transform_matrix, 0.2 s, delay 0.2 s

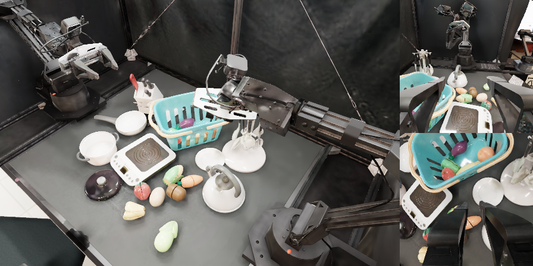R 80 -159 254, 35 53 -77, 58 -77 -27, 22. L 3 170 295, 0 -100 -3, -100 0 9, 70. Camera -362 -452 730, 55 43 -72, 61 -79 0
right matrix: 0.740 0.575 0.348 0.080 0.352 -0.772 0.529 -0.159 0.573 -0.269 -0.774 0.254; gripper: 0.022
left matrix: 0.088 -0.996 -0.003 0.003 -0.025 0.001 -1.000 0.170 0.996 0.088 -0.025 0.295; gripper: 0.070

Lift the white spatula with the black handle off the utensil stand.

right matrix: 0.803 0.343 0.487 0.095 0.221 -0.931 0.291 -0.153 0.553 -0.126 -0.824 0.250; gripper: 0.021
left matrix: 0.088 -0.996 -0.003 0.003 -0.025 0.001 -1.000 0.170 0.996 0.088 -0.024 0.296
